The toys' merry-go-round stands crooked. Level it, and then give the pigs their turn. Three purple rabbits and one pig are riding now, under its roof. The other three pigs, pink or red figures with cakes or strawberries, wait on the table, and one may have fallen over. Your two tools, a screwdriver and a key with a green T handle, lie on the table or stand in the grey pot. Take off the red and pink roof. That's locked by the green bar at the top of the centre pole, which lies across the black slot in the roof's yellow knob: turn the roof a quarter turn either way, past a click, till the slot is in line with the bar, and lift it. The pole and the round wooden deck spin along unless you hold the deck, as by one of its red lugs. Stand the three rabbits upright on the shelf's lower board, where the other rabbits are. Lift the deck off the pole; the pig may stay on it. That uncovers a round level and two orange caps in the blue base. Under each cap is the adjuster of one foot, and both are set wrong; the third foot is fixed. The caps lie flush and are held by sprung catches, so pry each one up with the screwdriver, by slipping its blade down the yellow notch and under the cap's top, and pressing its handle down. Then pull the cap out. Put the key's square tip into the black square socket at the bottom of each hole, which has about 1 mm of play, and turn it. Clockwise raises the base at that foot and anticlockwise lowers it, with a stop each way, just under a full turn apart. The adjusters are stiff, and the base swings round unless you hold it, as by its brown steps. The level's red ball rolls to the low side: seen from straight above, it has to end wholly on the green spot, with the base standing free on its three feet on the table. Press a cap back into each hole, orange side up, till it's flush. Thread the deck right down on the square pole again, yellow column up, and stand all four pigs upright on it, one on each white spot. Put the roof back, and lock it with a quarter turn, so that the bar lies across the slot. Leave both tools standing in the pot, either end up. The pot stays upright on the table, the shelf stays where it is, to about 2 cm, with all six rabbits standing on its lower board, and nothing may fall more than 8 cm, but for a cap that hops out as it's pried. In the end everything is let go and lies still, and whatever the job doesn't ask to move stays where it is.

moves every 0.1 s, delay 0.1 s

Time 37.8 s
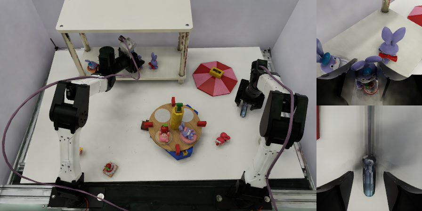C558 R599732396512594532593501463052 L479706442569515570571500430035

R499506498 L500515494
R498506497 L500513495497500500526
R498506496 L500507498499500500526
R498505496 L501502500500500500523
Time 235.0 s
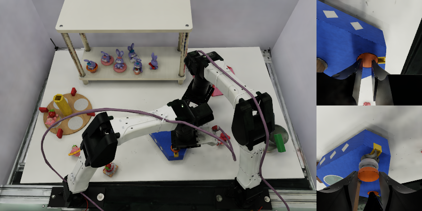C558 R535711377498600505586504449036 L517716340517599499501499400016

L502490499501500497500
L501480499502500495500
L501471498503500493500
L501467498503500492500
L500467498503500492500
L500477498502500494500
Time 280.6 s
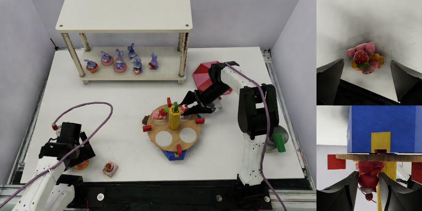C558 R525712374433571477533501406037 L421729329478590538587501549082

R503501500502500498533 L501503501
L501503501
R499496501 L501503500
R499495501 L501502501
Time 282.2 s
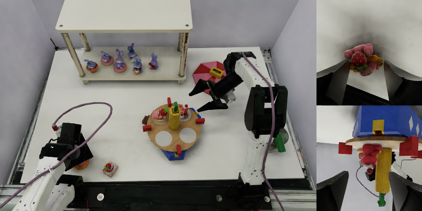C558 R537704379434573481532505405070 L422730330479590539586498550059

R503510500496499499500
R502509500496499500500
R501505500
hold
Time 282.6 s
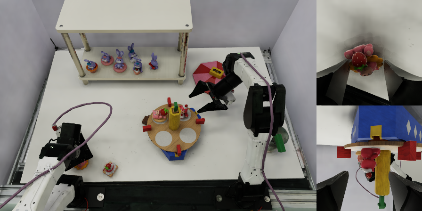C558 R537707379435572478533501406070 L422730330479590538587499550059

hold
R500498500
L500499500500500500493
L500499500500500500493
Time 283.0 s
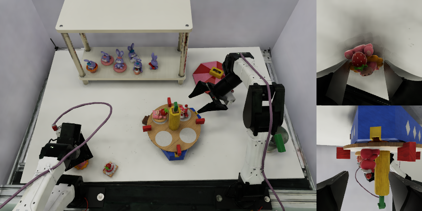C558 R537707379435572477534501406070 L422730330479590538587499550057

L500499500500500500495
hold
hold
hold
L500499500500500500507
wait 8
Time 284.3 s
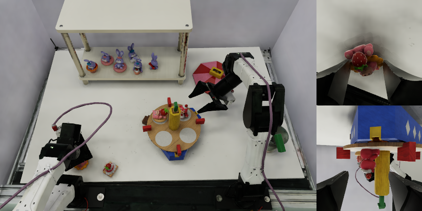C558 R537707379435572477534501406070 L422730329479590538587499550056

hold
R504501505509494499500 L499489497499500501500
R508502510517489498500 L498479493497500502500
R514503519529482497500 L499471497497504505500
R519504528537477497500 L499470500497508508500
R523506533542474496500 L502475504494518514500
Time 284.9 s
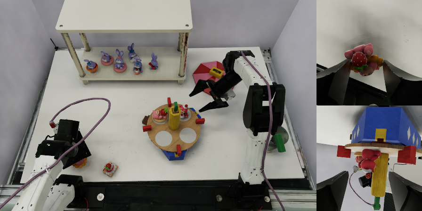C558 R539706382438577483545517412070 L422722330479589540588499548056

R526508537544473495500 L505480507492525519500
R527512538544472494495 L510482510490532524500
R527513539545471494495 L512481513491535527500
R527512542545470494495 L515479514493536528500
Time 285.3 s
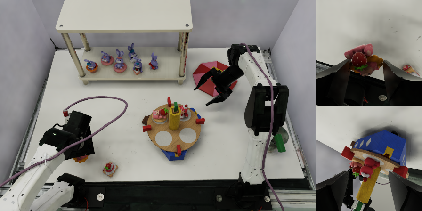C558 R546707391443582500564545437066 L427715333477589540597517517056

R527510544546470494500 L517478514495536529500
R527507547547470494500 L519479513496536529500
R527507549547470493500 L521478512497536529500
R526504550547469493500 L523478511498536530500
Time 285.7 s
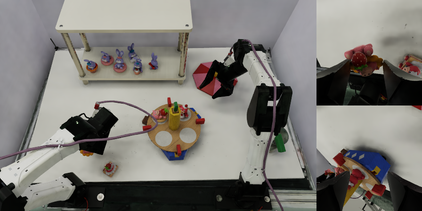C558 R553709401444581516578558476065 L436709338474586545589539477056

R525502551547469493500 L525479510498537531500
R524500552548469493495 L526480508498538531500
R522499552548468494495 L527480508498538532500
R521498552548468495500 L528479507498538532500
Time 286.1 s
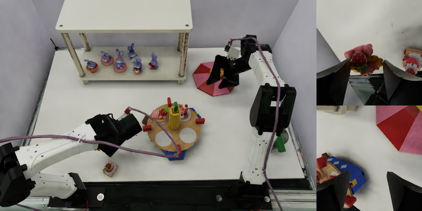C558 R561708412443576532582553519061 L448704340474581553561556444056

R520498551547468495500 L530479507498538533500
R520499549547469495500 L531480506497538534500
R519498548547470495500 L532480506497538535500
R516499545544472495500 L534480505497538536500
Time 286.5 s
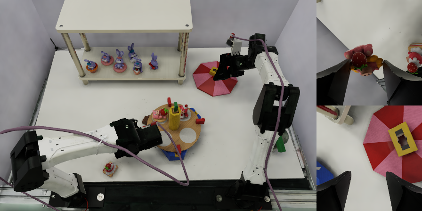C558 R568708423437565542575535557061 L461699342475577559520564426056

R513502540540474496500 L536479504497538537500
R509507534533479497500 L539479504498538538500
R507508529528482498500 L541479503498538538500
R505505523521487499500 L544479502499537539500
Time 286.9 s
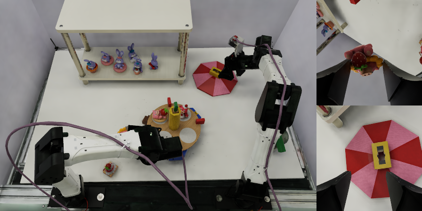C558 R572711430431556546563514577061 L476694342477573564473559424056

R503504518516490500500 L547479500499537540500
R501501515512493501500 L551480499500537541500
R500499513510495501500 L553481497501538542500
R499496512509496501500 L554484496502538542500
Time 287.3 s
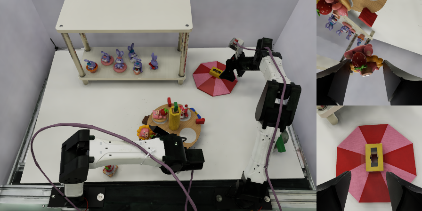C558 R573713432429554546558508581061 L495690341480569570433543439056

R499496511508497502500 L555485496503538543500
R499496511507497502500 L555489500503537544500
R499497510507498502500 L555493504503537544500
R500498509505498501500 L549498514503534544500
